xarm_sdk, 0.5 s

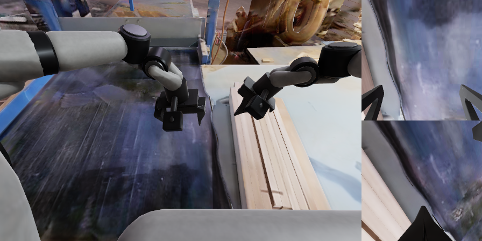R 457 -109 141, 7 48 -87, 44 77 46, 0. L 425 52 130, -2 -18 -98, 11 98 -18, 89. Base. Camera 64 60 504, 70 0 -71, 0 -100 0
right.set_servo_cartesian([457.0, -108.8, 140.9, 152.3, -9.4, 154.9])
right.set_gripper_position(0)
left.set_servo_cartesian([425.4, 51.6, 130.5, -169.7, -0.2, 173.6])
left.set_gripper_position(840)
base.move(0.0, 0.0, 0.0)

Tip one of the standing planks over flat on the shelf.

right.set_servo_cartesian([432.0, -125.0, 115.0, 158.3, -7.4, 156.6])
left.set_servo_cartesian([425.7, 51.6, 130.6, -169.7, -0.2, 173.7])
base.move(-0.1, 0.0, 0.0)
